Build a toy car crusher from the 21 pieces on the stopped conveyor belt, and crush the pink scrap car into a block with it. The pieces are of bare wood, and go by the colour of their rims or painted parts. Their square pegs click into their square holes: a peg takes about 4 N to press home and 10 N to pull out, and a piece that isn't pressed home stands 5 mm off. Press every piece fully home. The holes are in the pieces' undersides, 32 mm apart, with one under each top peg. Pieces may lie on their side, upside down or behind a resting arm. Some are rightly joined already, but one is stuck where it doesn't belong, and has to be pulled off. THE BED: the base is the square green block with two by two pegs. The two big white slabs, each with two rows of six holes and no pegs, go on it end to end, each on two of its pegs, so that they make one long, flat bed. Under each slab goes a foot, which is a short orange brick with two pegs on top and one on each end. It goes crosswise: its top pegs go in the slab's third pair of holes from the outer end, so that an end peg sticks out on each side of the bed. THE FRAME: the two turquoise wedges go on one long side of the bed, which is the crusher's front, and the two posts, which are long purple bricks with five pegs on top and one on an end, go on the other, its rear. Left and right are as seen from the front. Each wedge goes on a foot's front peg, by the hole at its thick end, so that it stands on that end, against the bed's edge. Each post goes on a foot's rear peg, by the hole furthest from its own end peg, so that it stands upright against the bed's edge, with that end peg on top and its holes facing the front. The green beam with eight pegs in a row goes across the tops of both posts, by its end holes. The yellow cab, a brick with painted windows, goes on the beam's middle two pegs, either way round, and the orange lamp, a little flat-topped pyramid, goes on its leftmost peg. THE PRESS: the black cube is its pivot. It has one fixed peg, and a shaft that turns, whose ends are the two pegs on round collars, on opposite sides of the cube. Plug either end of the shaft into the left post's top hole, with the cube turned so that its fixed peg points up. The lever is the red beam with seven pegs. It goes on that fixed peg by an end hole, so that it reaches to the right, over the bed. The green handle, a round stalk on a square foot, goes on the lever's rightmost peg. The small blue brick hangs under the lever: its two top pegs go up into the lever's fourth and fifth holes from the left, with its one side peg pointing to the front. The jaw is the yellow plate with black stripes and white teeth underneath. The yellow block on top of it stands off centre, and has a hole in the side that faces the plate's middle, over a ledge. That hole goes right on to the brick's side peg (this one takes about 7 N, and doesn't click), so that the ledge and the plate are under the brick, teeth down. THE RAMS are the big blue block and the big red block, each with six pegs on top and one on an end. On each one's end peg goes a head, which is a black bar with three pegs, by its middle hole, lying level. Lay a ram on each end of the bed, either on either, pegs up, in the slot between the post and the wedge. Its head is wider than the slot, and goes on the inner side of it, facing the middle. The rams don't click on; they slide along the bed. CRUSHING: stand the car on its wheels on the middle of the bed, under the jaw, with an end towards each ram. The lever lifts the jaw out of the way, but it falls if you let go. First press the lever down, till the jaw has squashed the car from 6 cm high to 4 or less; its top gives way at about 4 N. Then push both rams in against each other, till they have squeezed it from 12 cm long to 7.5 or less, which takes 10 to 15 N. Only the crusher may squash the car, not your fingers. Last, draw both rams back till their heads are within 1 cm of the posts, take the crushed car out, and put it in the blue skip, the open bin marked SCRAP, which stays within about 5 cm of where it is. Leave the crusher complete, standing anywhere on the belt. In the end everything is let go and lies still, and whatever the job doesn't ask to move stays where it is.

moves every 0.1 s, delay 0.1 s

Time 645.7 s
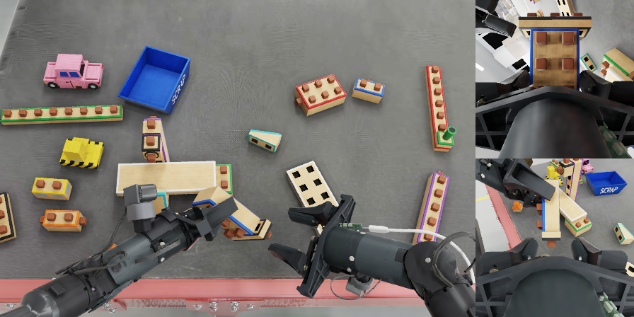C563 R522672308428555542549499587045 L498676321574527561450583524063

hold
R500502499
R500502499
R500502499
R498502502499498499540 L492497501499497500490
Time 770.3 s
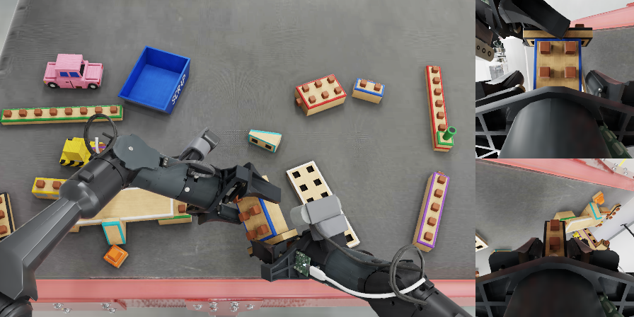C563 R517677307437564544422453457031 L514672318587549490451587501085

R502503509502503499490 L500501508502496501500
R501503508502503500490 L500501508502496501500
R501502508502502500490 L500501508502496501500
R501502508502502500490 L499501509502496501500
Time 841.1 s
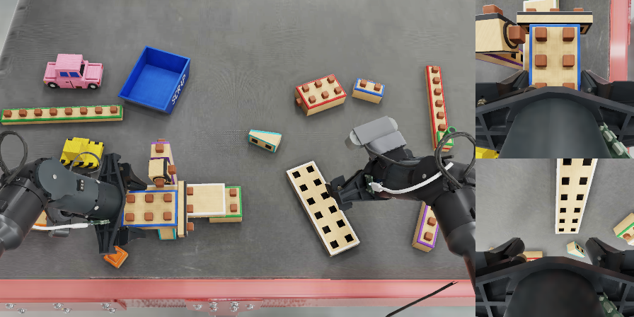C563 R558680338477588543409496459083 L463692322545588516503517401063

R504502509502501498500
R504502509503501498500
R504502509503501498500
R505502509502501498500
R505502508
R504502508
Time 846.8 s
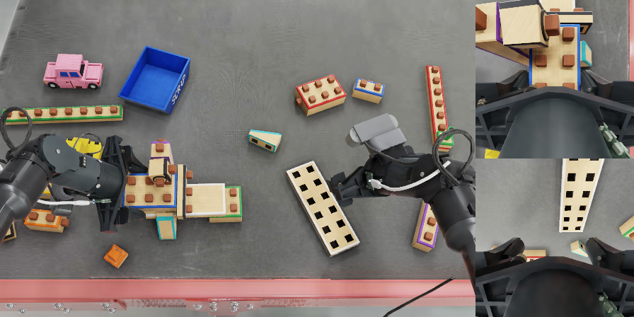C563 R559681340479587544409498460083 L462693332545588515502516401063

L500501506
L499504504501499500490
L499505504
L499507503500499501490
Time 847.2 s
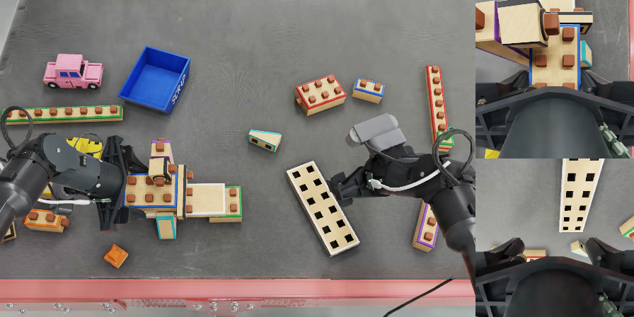C563 R559681340479587544409498460083 L462694332545588514501515401063

L499507501498498501490
L499508499497497500490
L499507498494499501490
L498507497491502501490
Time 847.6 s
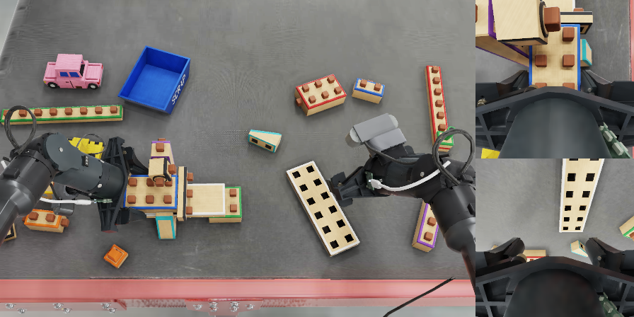C563 R559681340479587544409498460083 L462696332545588512501513401063

L498506496491500501490
L499505493491498501490
L498505493492500501490
L498504494493502501490
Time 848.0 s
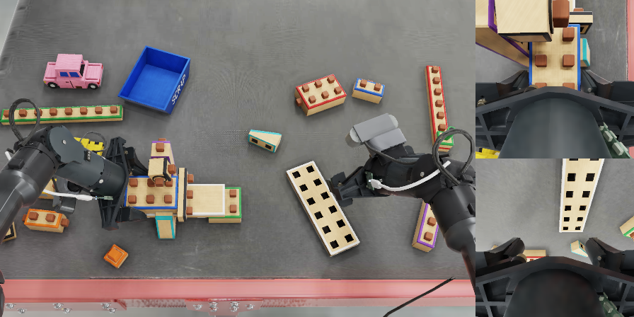C563 R559681340479587544409498460083 L462698332545589506501506400063

L499506494493501501490
L499506493494499501490
L499504493496500500490
L499503494497501500490
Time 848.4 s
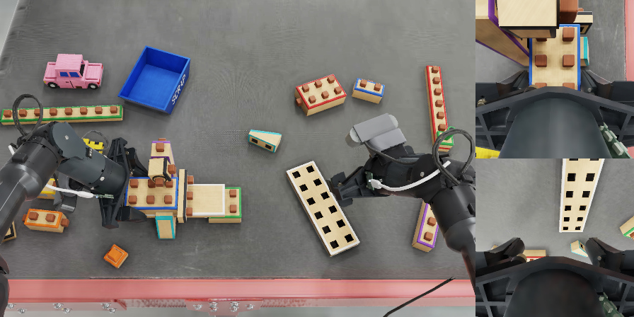C563 R559681340479587544409498460083 L462699332545589501501501400063

L499503494
L499503494
L500501494498500500490
L502500495
L501500495
L501500495
L501500494
L501500495
L501500495
L501500495
L501500495
L501500495
L501500495
L501500495
L501500495
L501500496
L501500496
L501500496
L501500496
L501500496
L501500496
L501500496
L501500497
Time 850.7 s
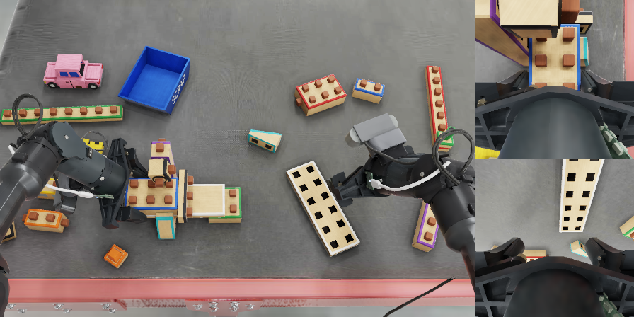C563 R559681340479587544409499460083 L462699332546589501501500400063

L501500497
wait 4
L496501500
L493502500
L492502500501501501490
L490502501
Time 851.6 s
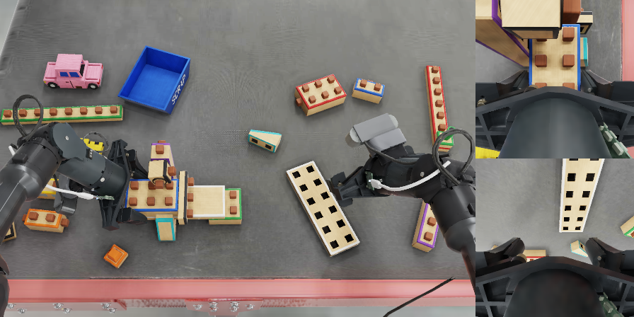C563 R559681340479587544409499460083 L462699331546589500501499400063

L489502502
L490502502
L492502502
L495501502500499500490
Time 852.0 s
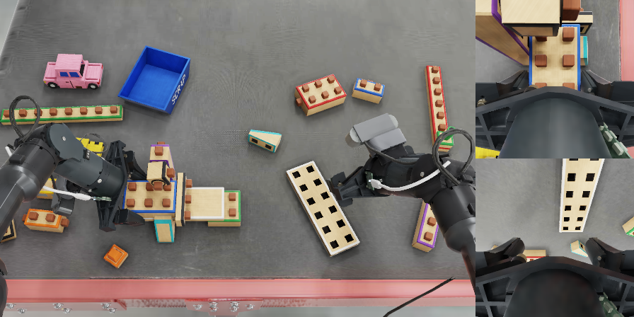C563 R559681340479587544409499460083 L461699330546589499500499400063

L497500503
L497500503
L497500503
L497500502
L497500503
L497500502
L497500502
L497500502
L497500502
L497500503
L497500502
L498500502
L498500502
L498500502
L498500502
L498500502500499499522
L498500502500499499522
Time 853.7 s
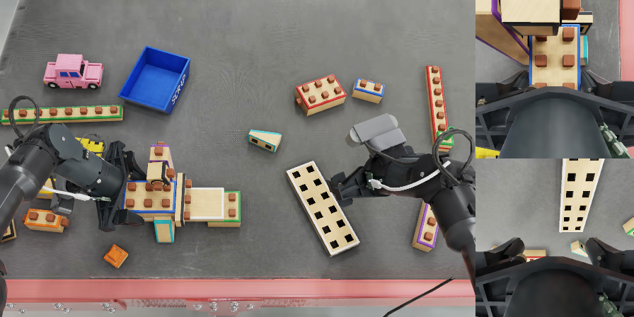C563 R559681340479587544409499460083 L461699330546589499500499400066

L499500502500500500518
L500500504
L501500505
L501501506
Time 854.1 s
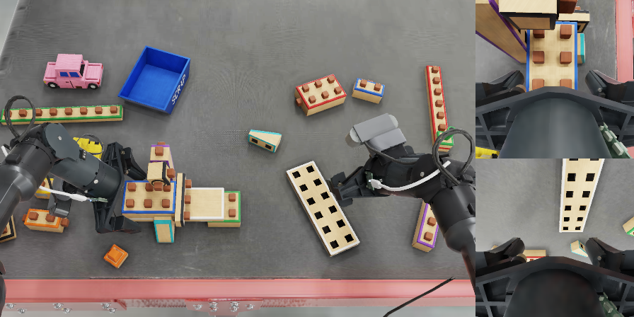C563 R559681340479587544409499460083 L460699329546589497500497400084

L501501506
L501500506
L501501506
L501501506
L501501506
L501501506
L501501506
L501500506
L501500506
L501500505
L501500504
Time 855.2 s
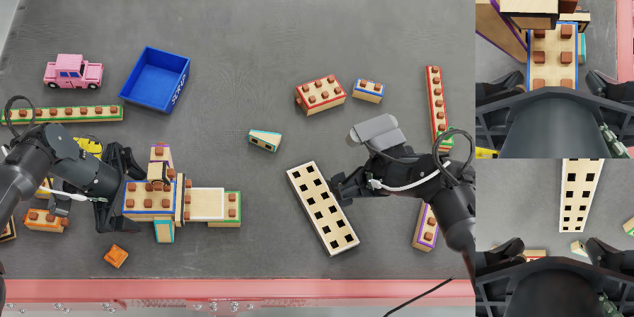C563 R559681340479587544409499460083 L460699329546589498500497400084

L501500504
L501501503
L501501503
L501501503
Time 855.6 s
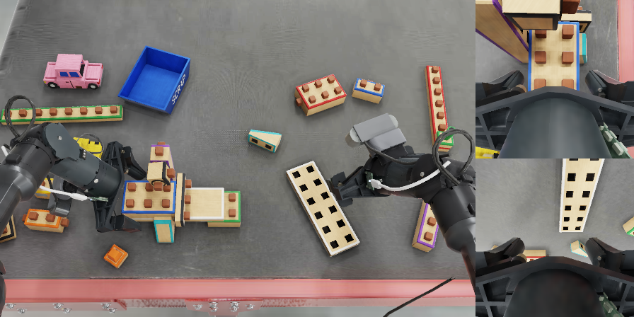C563 R559681340479587544409499460083 L460699330546589498501498400084

L501500503
L501500502
L501500502
L501500502
L501500502
L501500502
L501500502
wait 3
L491498501500498500500
L482497502500497500500
L473495502500492500500
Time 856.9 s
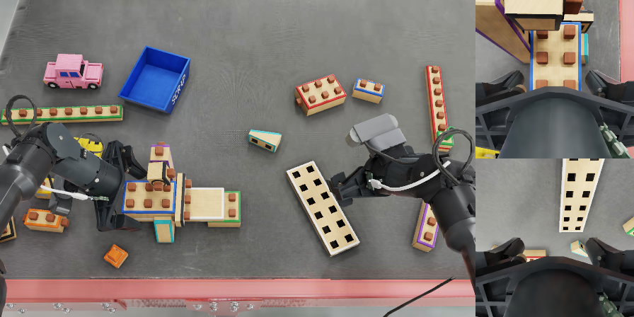C563 R559681340479587544409499460083 L460699331546589499501499400084

L467494500500488500500
L468492484500491503500
L472492470501495507500
L481494471500498507500
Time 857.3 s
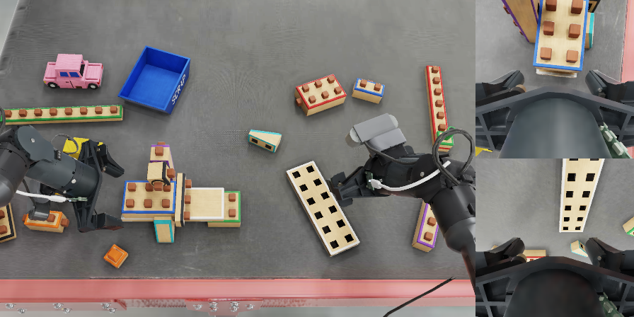C563 R559681340479587544409499460083 L450697329544590505510500401084

L477498472501501512500
L471502472501503517500
L465505473501504521464
L463506478500505522464
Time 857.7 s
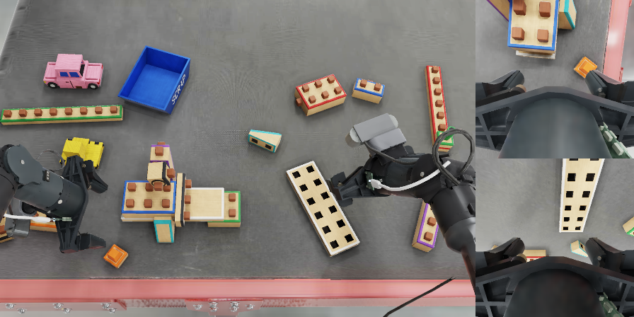C563 R559681340479587544409499460083 L442696319529595506507504400071

L461506485500505523478
L460506490500505524495
L459505495500505525500
L457505499500505525500
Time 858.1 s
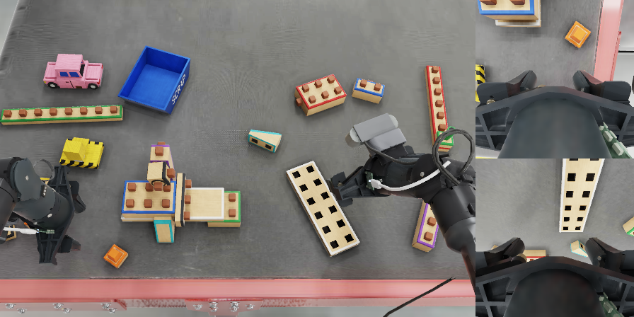C563 R559681340479587544409499460083 L433696316510599505500505400049

L460504505499505523500
L464503508499505521500
L469504510499504518500
L477504507498503514500
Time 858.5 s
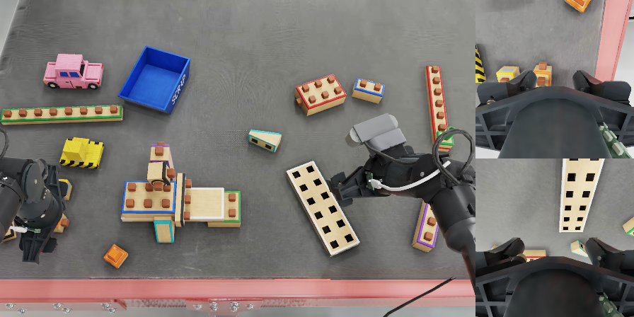C563 R559681340479587544409499460083 L422697317488599505493504400049

L482504509498502511500
L484503510498502510500
L484503510498502509500
L484503508498502509500
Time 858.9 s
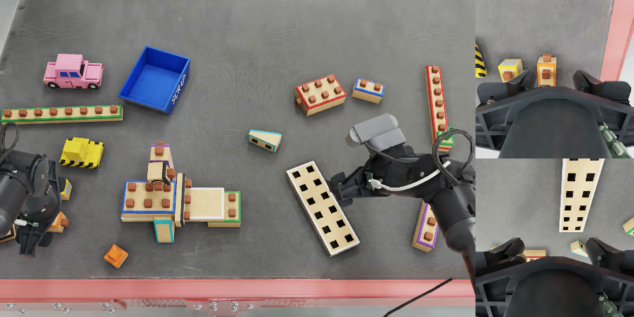C563 R559681340479587544409499460083 L420698320483598505492503400049

L485503508498502509500
L485503508498502509500
L485503508499502509500
L486502505499501508500
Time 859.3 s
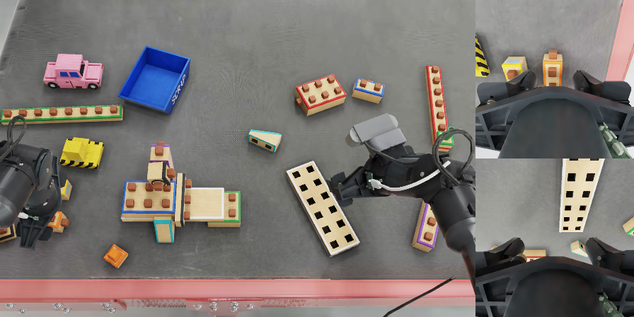C563 R559681340479587544409499460083 L419699322480598504491502400048

L487501503499501507500
L488500502499501507500
L488499501499502506500
L488499501499501506500
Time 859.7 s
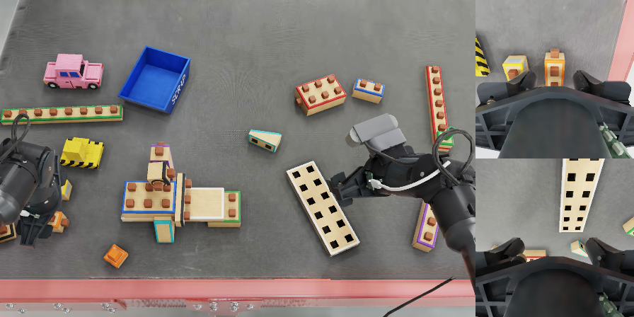C563 R559681340479587544409499460083 L418699323479598503491501400048

L488499501499501506500
L488499500499501506500
L488500500499501506500
L487500500499501506500
L488500499499501506500
L488500500499501506500
L488500500499501506500
L488500499499501506500
L488500499499501506500
L488500500499501506500
L488500500499501506500
L488500499499501506500
L488500499499501506500
L488500500499501506500
L488500500499501506500
L488500499499501506500
L488500499499501506500
L488500500499501506500
L488500500499501506500
L488500499499501506500
L488500499499501506500
L487500500499501506500
L488500500499501506500
L488500499499502506500
L488500499499501506500
L488500500499501506500
L488500500499501506500
L487500499499501506500
L488500499499501506500
L488500500499501506500
L488500500499501506500
L488500499499502506500
L488500500499501506500
L488500499499501506500
L488500499499501506500
L488500500499501506500
L488500500499501506500
L488500499499502506500
L488500499499501506500
L487500499499501506500
L488500499499501506500
L488500500499502506500
L488500499499501506500
L488500499499501506500
L488500499499501506500
L488500500499501506500
L488500500499501506500
L490500499499501505500
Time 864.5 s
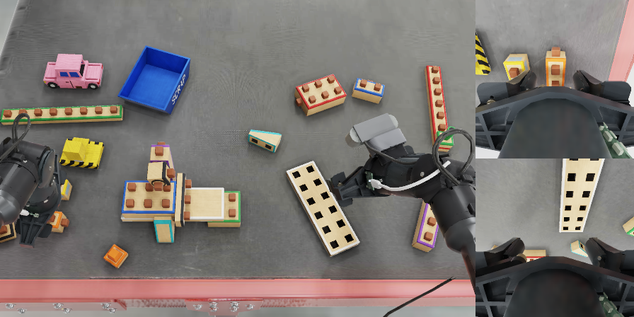C563 R559681340479587544409499460083 L417699324477597504490502400048

L491500499499501504500
L491501499499501504500
L491501499499501504500
L491501499499501504500
L491501499499501504500
L491501499499501504500
L493501499499501504500
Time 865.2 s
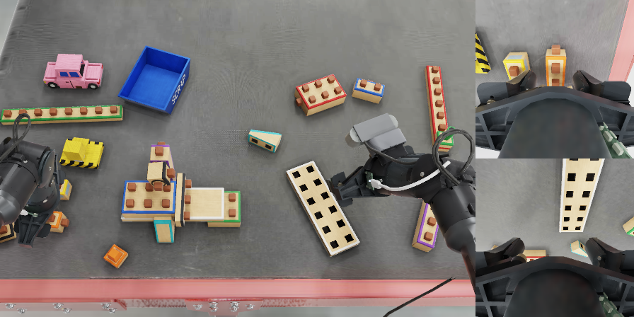C563 R559681340479587544409499460083 L417699324476597504490502401048

L495501498
L497501498
L498501499
hold
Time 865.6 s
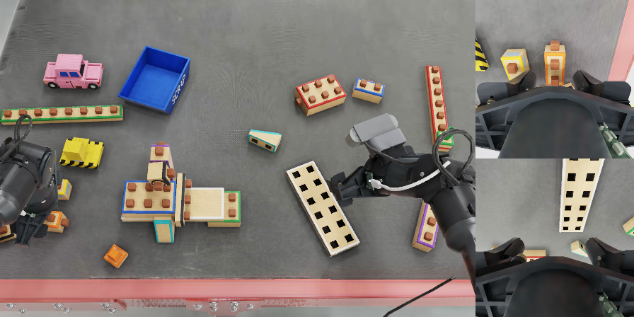C563 R559681340479587544409499460083 L415699324474597504489501401048

hold
hold
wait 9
L499505499
L498510499499500499500
